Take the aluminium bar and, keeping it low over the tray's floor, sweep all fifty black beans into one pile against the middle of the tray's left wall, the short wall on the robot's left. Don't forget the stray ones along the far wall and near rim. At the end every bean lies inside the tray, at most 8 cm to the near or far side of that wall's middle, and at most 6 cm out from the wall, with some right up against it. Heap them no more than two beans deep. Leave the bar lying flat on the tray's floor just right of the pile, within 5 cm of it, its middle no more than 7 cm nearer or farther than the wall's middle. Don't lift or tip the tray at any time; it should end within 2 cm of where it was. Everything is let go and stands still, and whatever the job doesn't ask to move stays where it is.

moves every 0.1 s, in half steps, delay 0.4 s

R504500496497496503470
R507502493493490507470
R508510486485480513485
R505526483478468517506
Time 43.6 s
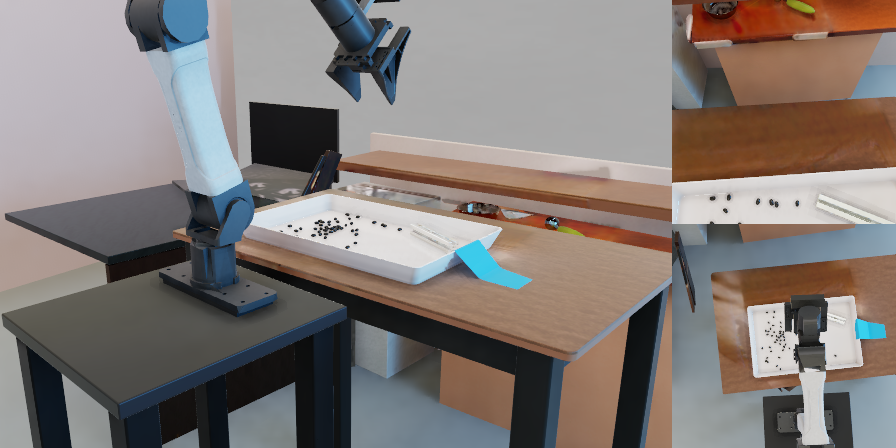C517 R513529520550569553572501431074

R505536483474460519500
R502534483472456518500
R504530484473454516500
R504528484473452513500
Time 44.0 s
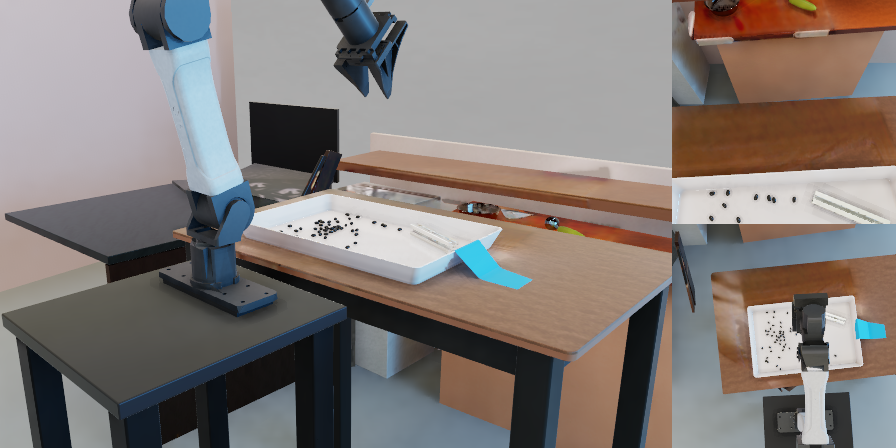C517 R514527518546572552574501433045

R507530484473452513500
R507528484473454510500
R508524488482464507500
R508522488483468506500
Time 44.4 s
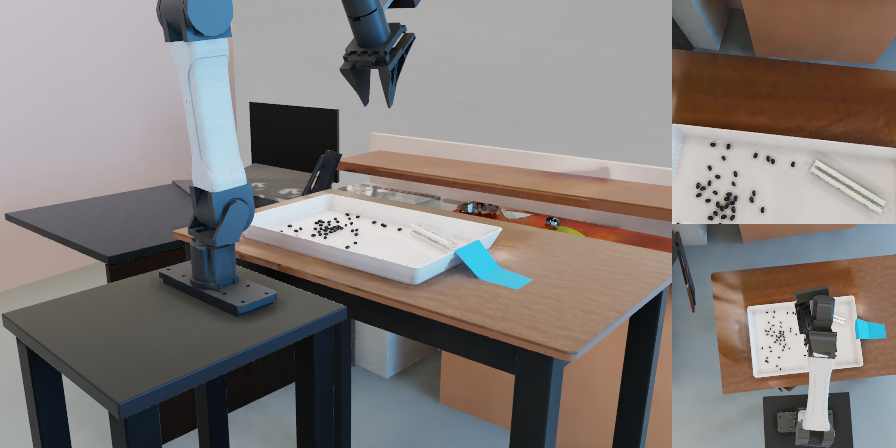C517 R514530514528583547585501447044

R505522486480470506500
R505526486479470508500
R507524490483478506500
R503524489485480505500
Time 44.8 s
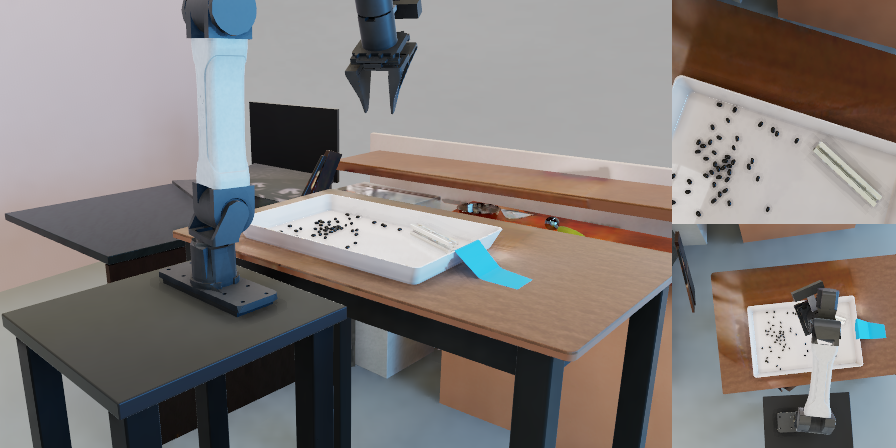C517 R514533512516590541593500464044

R498522484483480503500
R500520486485484505500
R504520490489488503500
R506518494492492503500
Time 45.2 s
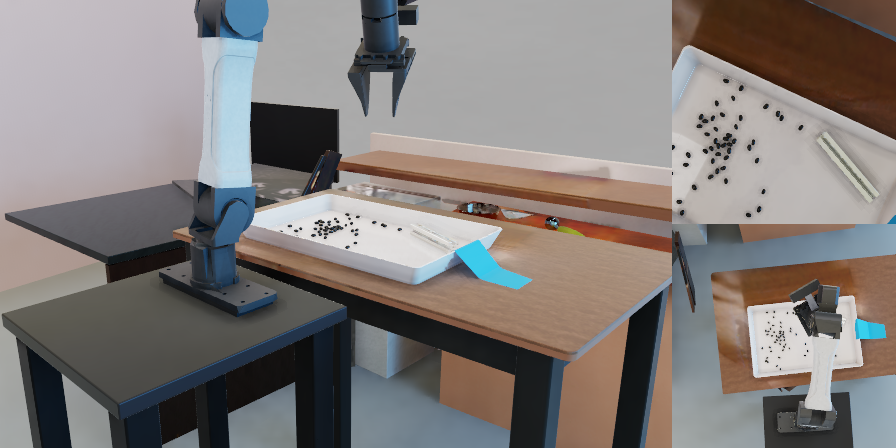C517 R514534510509593536597500475044

R503518494492494503500
R503518494490496504500
R503518494490496504500
R501514496493498504500
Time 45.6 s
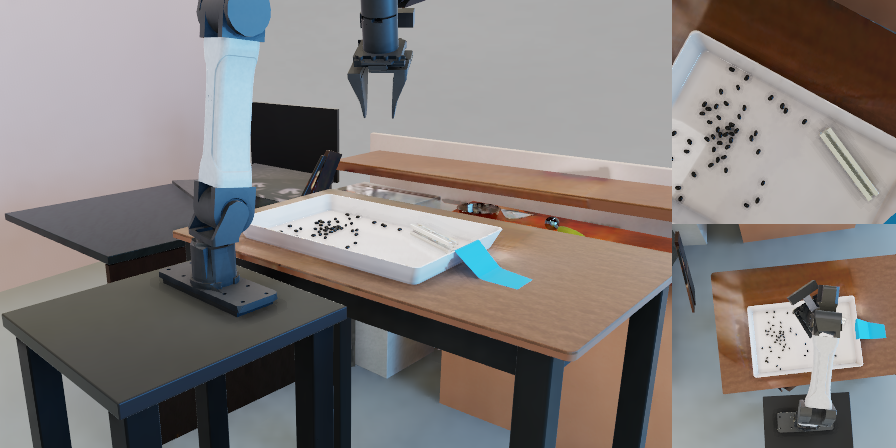C517 R514534509506594534598500481044

R501508496
hold
hold
hold
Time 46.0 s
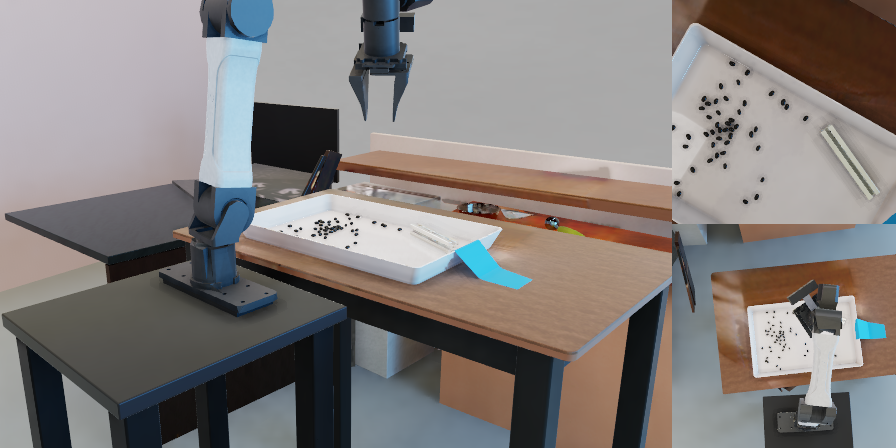C517 R514536509505595532598501482044

hold
hold
R507524496494494503500
R518546490489490503500
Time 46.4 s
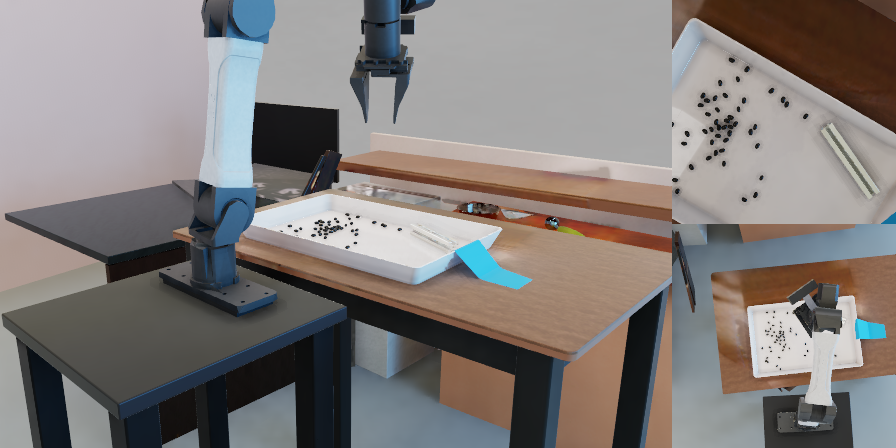C517 R514536508504595531599501483044

R532568489482478505500
R546584489479468505500
R541566492483472503500
R544564492483468500500
R548564493483464498500
R541554495487470496500
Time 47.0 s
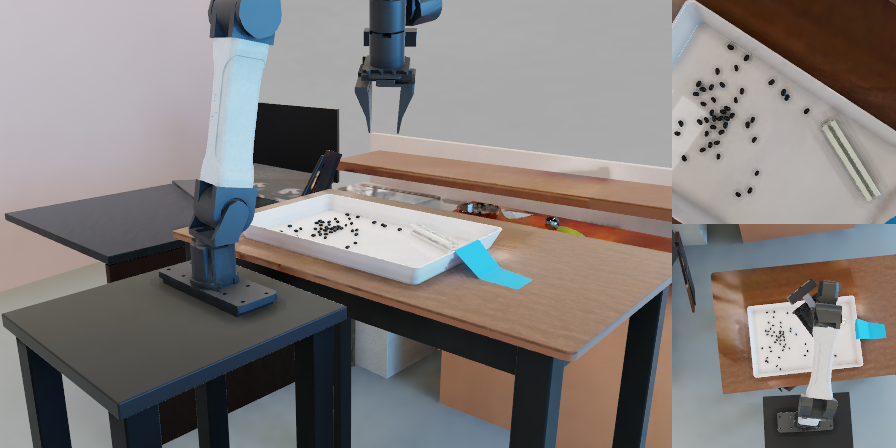C517 R517542508500597526599502490044

R544560495484466496500
R545566496483462495500
R537558496484468496500
R537564494483466498500
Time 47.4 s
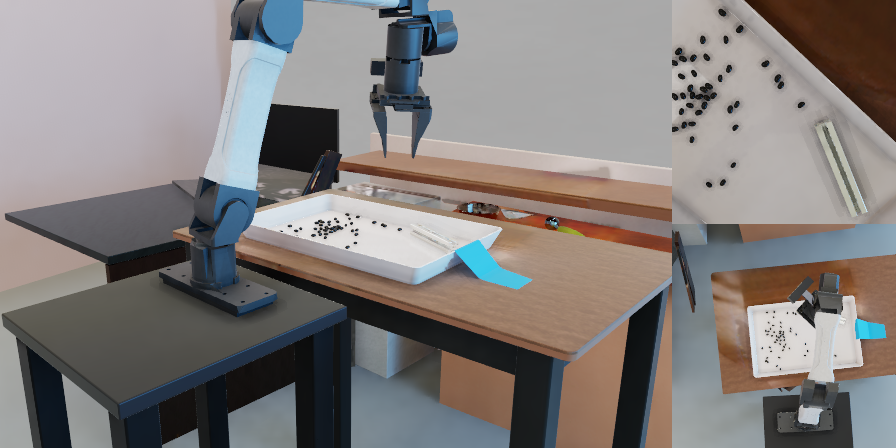C517 R523552508495598517600504506044

R537562494482466496500
R534558496484468496500
R525558494486474497500
R520552494489480497500
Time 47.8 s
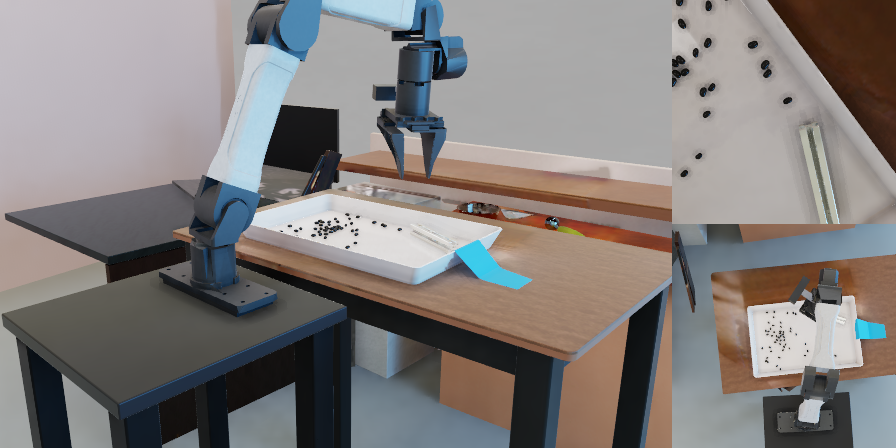C517 R529561508495600509597503522044

R514546494491484497500
R508544494493488499500
R504536496494490500500
R501532499496494502500
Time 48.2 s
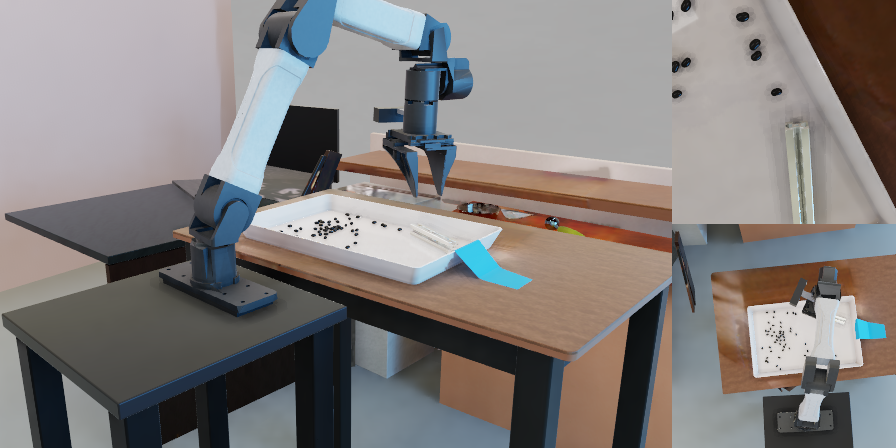C517 R535568508497600502593502536044

R501530501
R503532503500498500500
R503534503
R501534501
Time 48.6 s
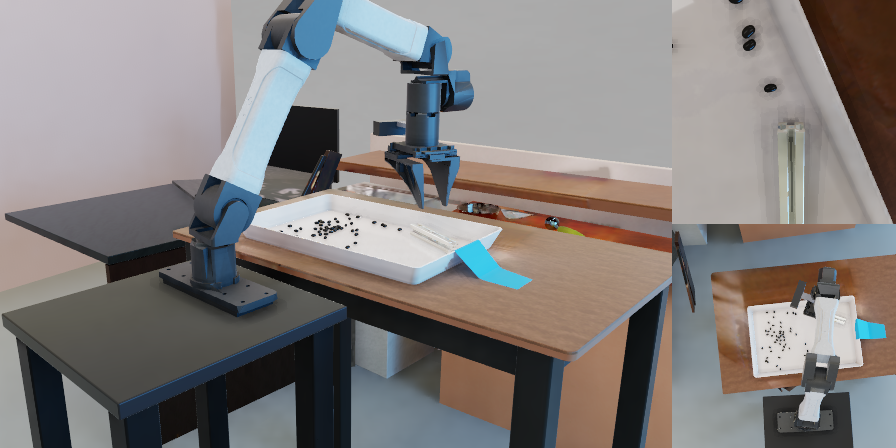C517 R537573507499600499591501541044

R499528501
R496524499
R496520499
R496518499
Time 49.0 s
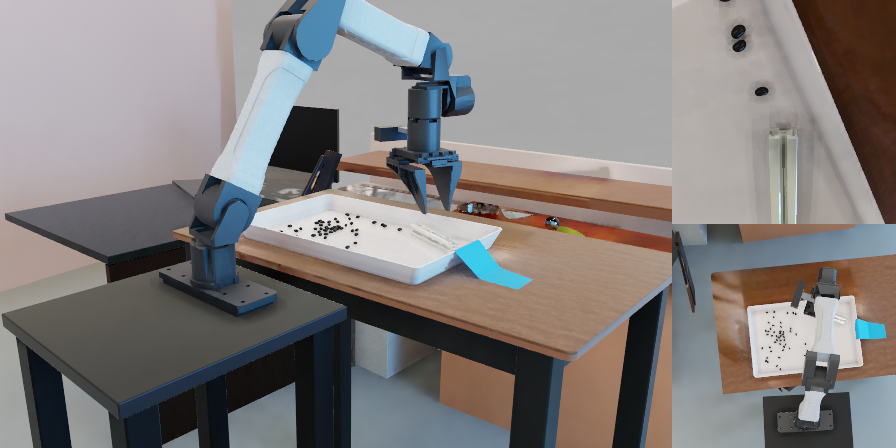C517 R538575508501600500591500542044

R496516499
R496516499
R496514499
R497510500
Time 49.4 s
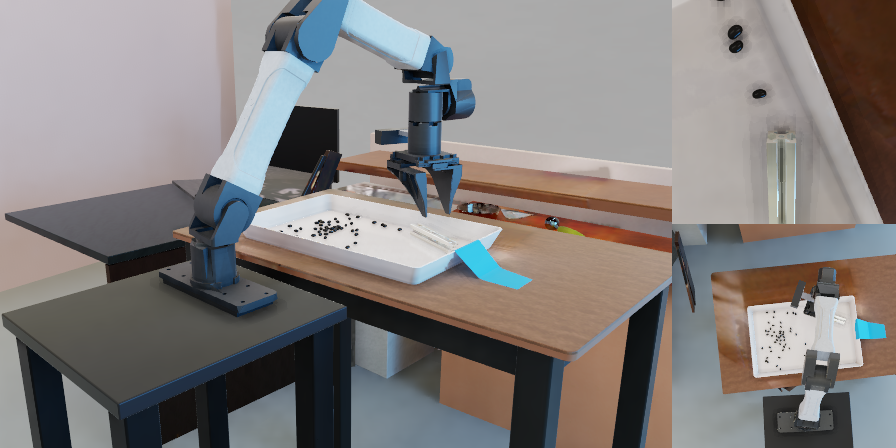C517 R539576508500600500591500542044

R497504500
R499502501
hold
hold
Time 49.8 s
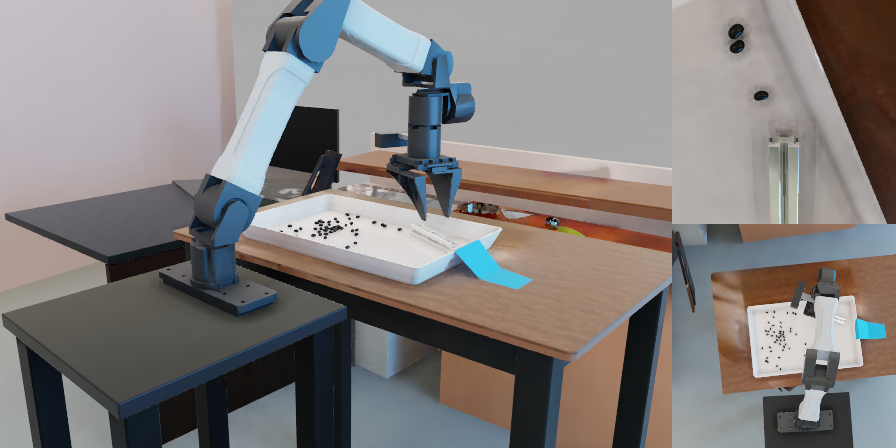C517 R538578508499600499591501542044

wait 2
R501486501506500494500
R504472504507500490500
R500488503506500494500
R502498504504500496500
R499506501503500500500
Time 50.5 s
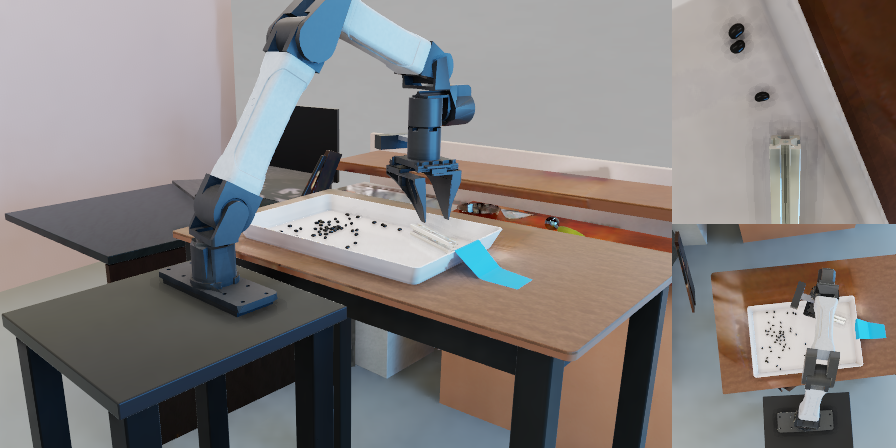C517 R538579508499600499591501542044

R499508501
R500512503
R499516501
R499516501
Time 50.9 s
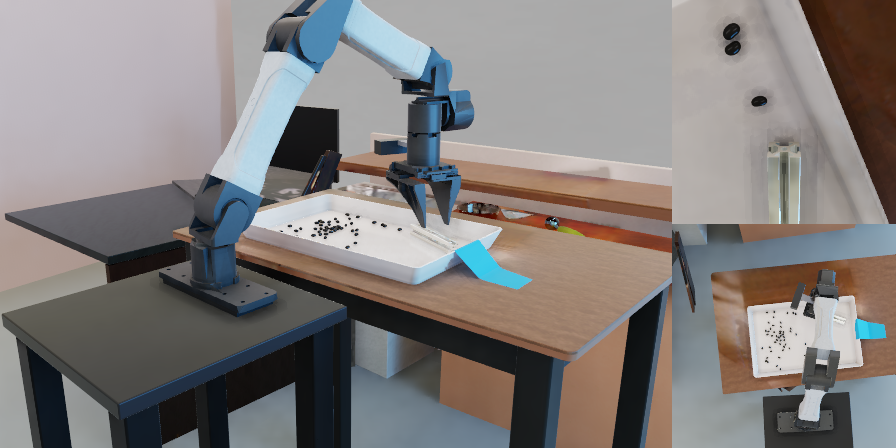C517 R538581508500600500591500542044

R499518501
R499518501
R497514500
R497512500
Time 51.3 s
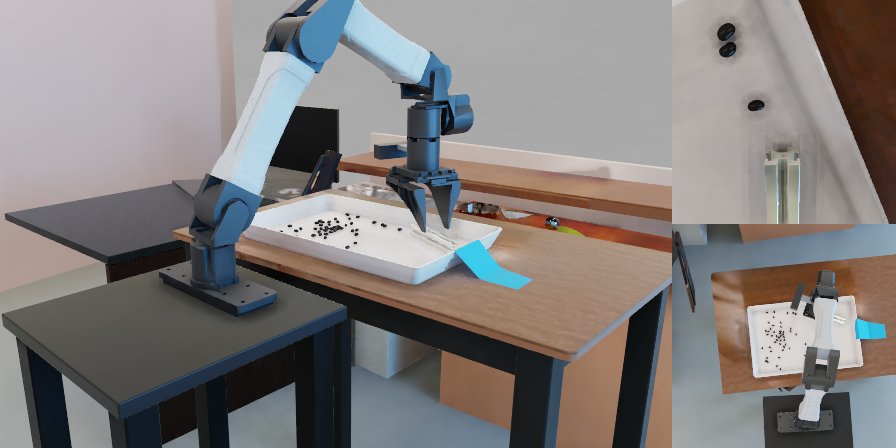C517 R538583508501600500591499542044

R499510501
R499508501
R497506500
R497504500
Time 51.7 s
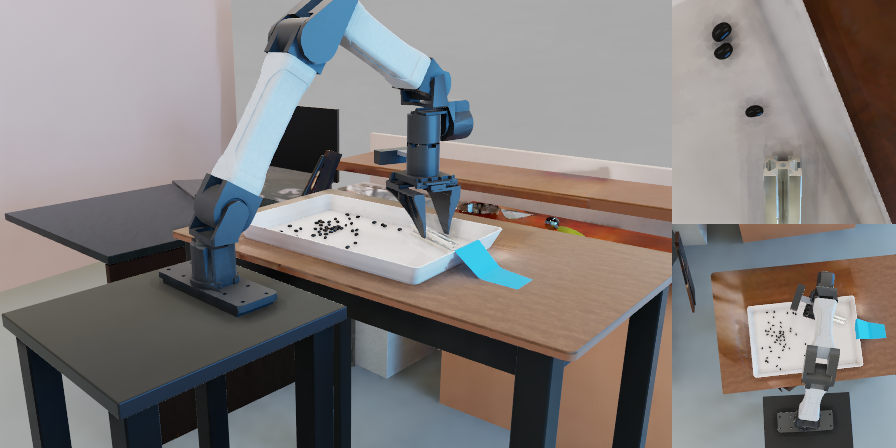C517 R538585508501600500591499542044

hold
hold
hold
hold
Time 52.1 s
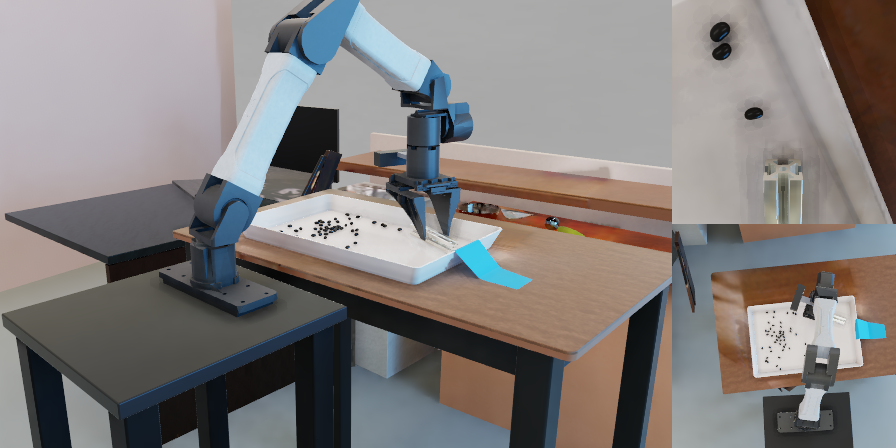C517 R538586508501600500591499542044

R500500500500500500460
R500500500500500500460
R500502500500500500471
R500500500500500500483
R500500500500500500483
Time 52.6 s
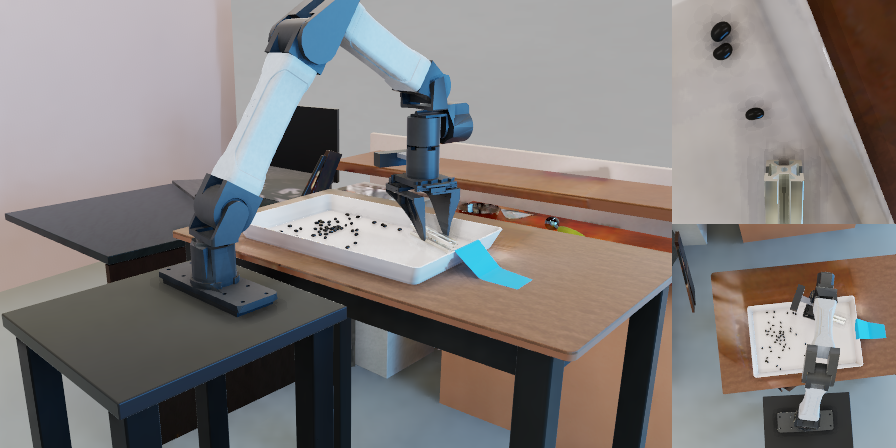C517 R538586508501600500591499542036

R500500500500500500483
hold
hold
hold
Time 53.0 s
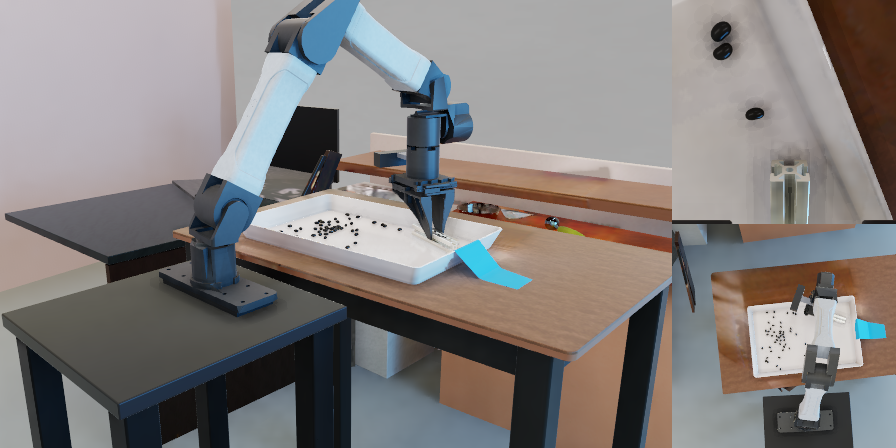C517 R538586508501600500591499542017

hold
R499496510500506500490
R498492520501510499490
R488492533503526500490
R474492544503540500490
R454486551504542498490
R439480552507540498490
R428480553507540498490
R421482554508542500490
R439482544508534500490
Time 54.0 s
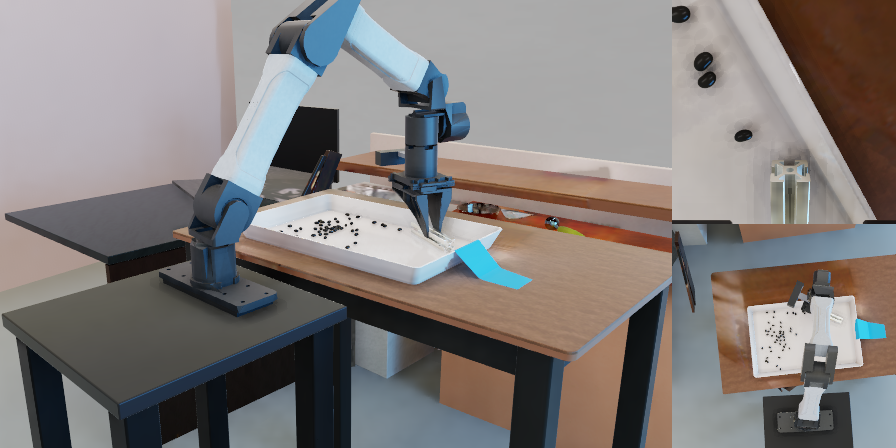C517 R536586511501600500594499533017

R439482541508538500490
R434482542511544500490
R423482551511550500490
R419482558511554503490
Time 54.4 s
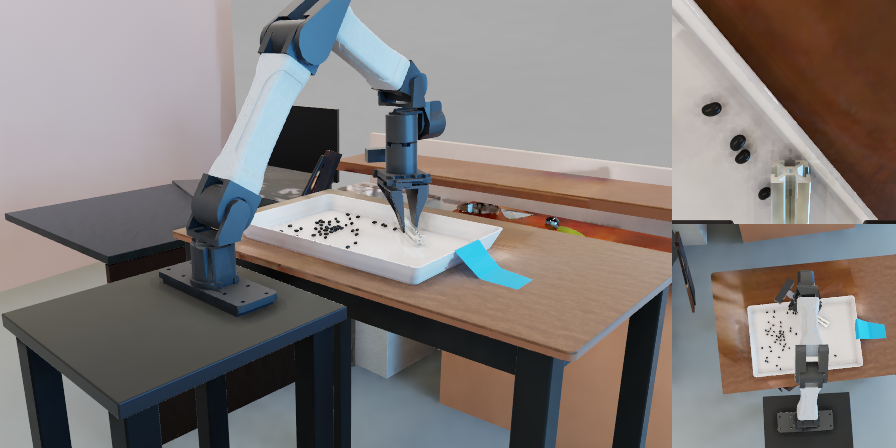C517 R527586518502600499598499518016

R423490557509558503490
R431494555507560504490
R436494552507562504490
R440494551506562503490
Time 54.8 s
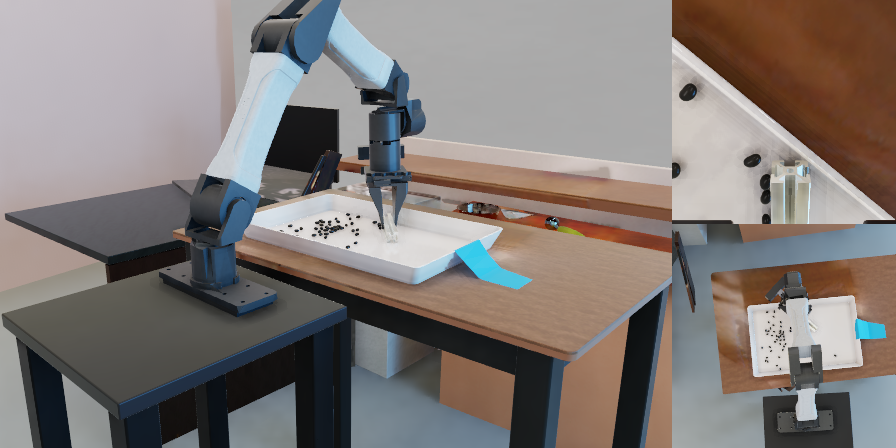C517 R518586524503600499600497501016

R446494545504562504490
R453494543504562504490
R458494541504562504490
R463494539506562503490
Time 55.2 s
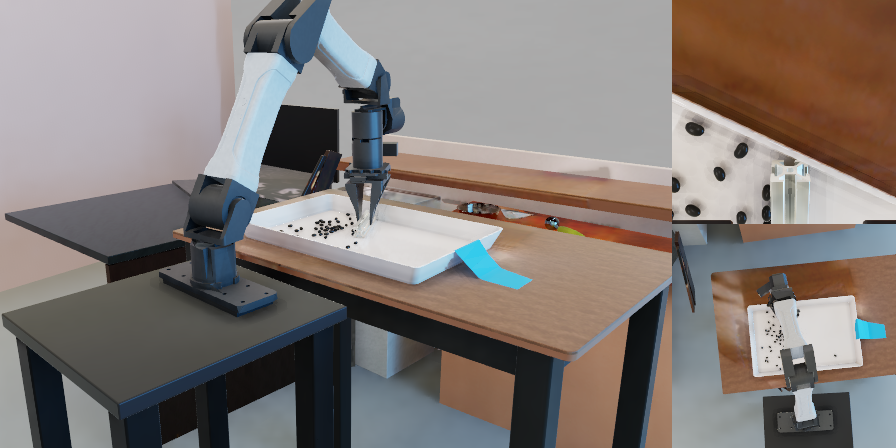C517 R508586530502600500597498476017

R466494539506544503490
R467494538504524501490
R467494538504496501490
R468494536501476501490
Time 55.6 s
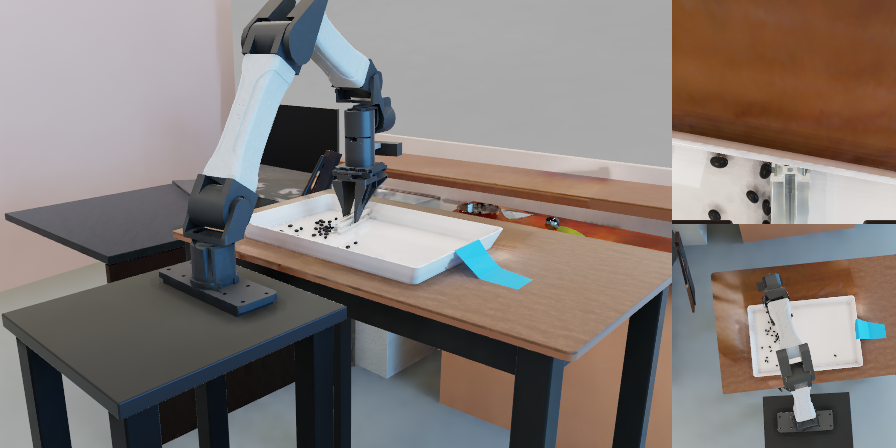C517 R502586534502600500587498450017

R468494536501462501490
R471494536501454501490
R477494530501450501490
R484494529503448500490
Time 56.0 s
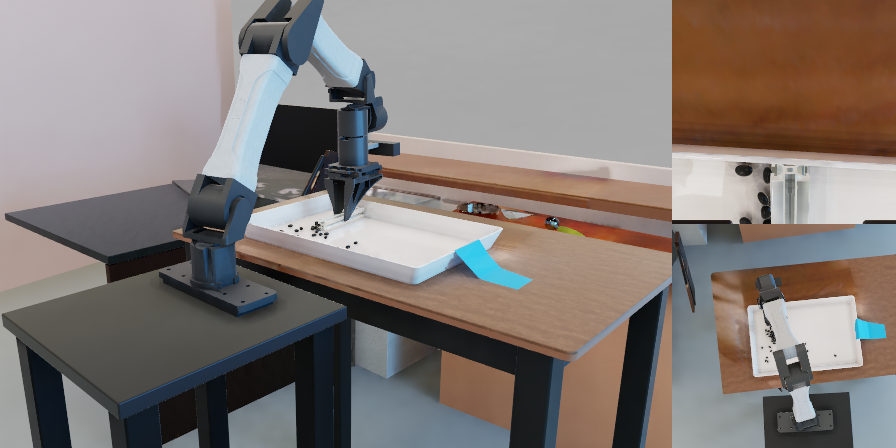C517 R497586538502600500582498443017

R492494523503446500490
R499494521503446500490
R506492522503444500490
R510492524503444500490
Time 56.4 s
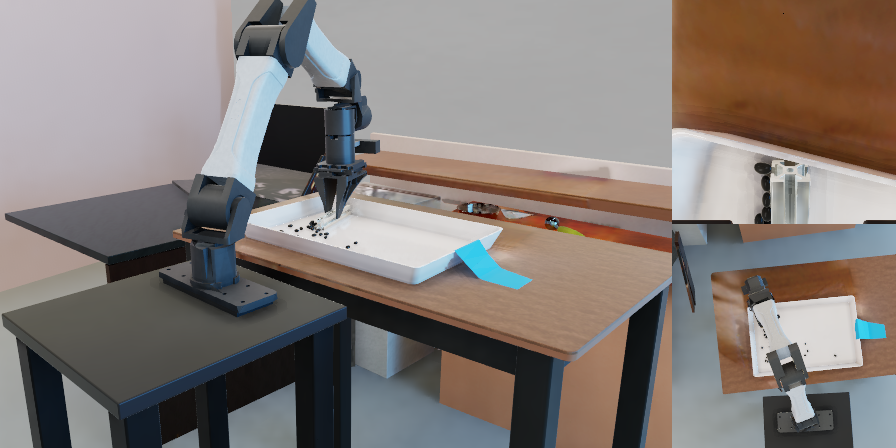C517 R493587541502600500592498462017

R509492525501442499490
R508492524501442499490
R497486506504442498490
R490480487506444497490
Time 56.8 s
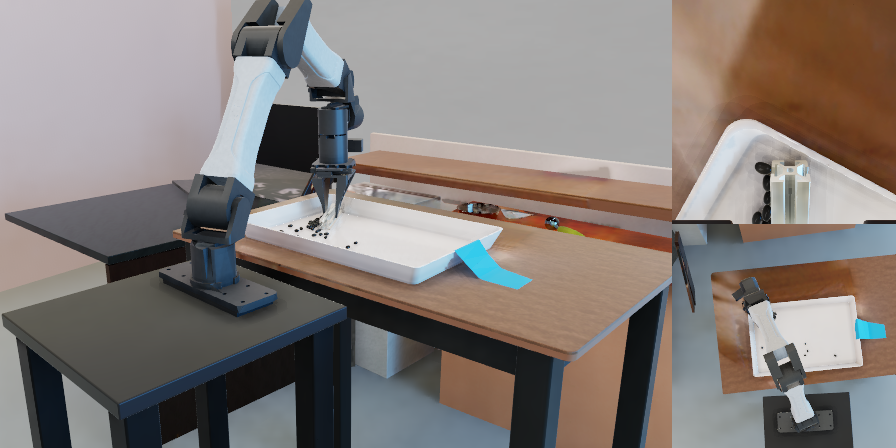C517 R493587543501600500599499487017

R480482469504452498490
R471482461501460499490
R470484465503472500490
R470484468503482500490
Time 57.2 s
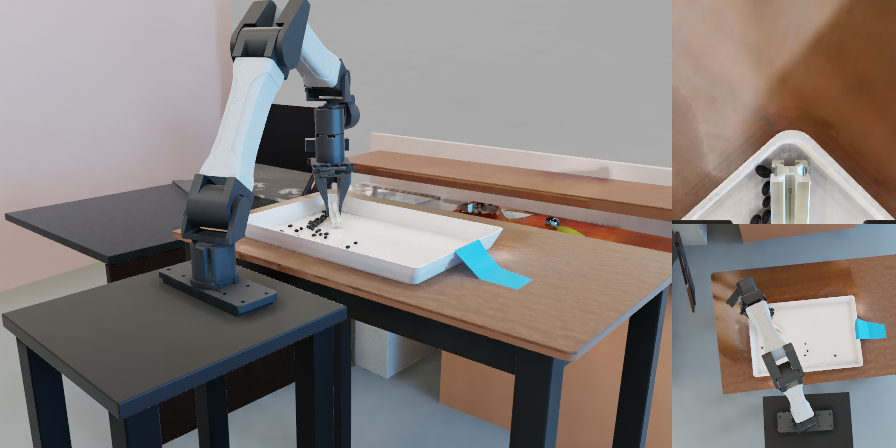C517 R494587544501600501599499513017

R491466483506492500490
R508448497508500497490
R525448477507510498490
R534448455507520498490
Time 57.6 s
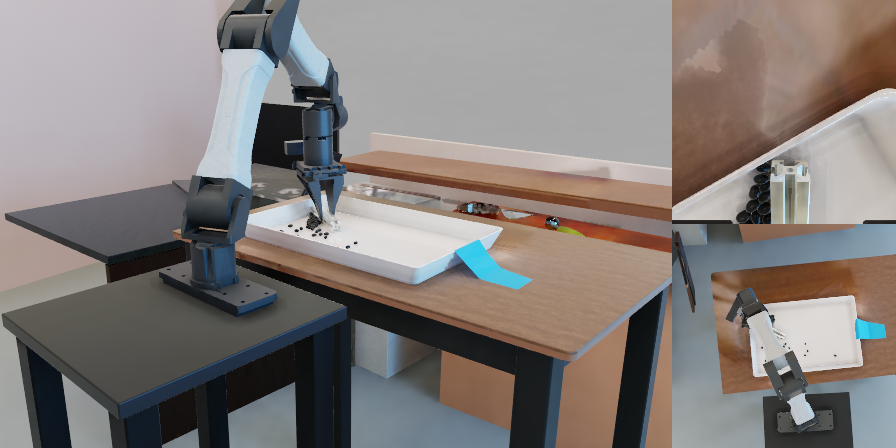C517 R490587538501600501595499531017

R544450440504526498490
R549462428504532498490
R552472431506534497490
R550474437507534496490
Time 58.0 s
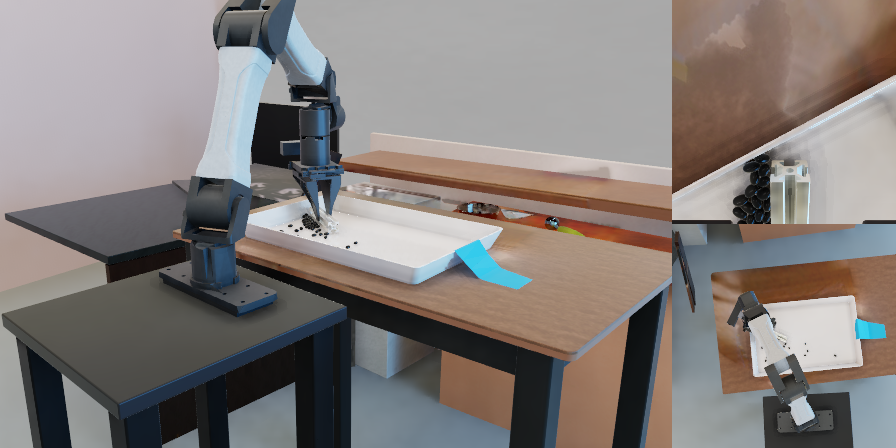C517 R490585534500600500595500532017

R552472442508534494490
R552472442510536493490
R554472441510536493490
R554474438508536494490
